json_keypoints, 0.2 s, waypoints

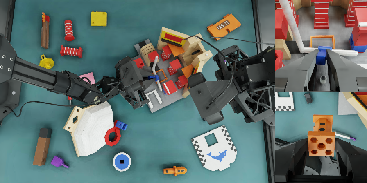R -41 -209 244, 1 -1 -100, 92 40 0, 33. L 45 -49 39, 37 -80 -47, -91 -42 1, 9. Camera -158 14 784, 21 -3 -98, 0 -100 3
{"right": {"points": [-42.2, -207.4, 363.5, -65.9, -219.4, 243.5, -17.0, -197.9, 243.6]}, "left": {"points": [1.5, 47.0, 95.7, 32.3, -55.5, 39.6, 58.6, -43.4, 39.4]}}

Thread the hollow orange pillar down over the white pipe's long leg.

{"right": {"points": [-42.3, -207.5, 363.6, -50.8, -212.7, 243.6, -32.5, -204.7, 243.6]}, "left": {"points": [12.2, 49.0, 96.9, 50.5, -50.3, 40.6, 68.4, -41.3, 40.4]}}
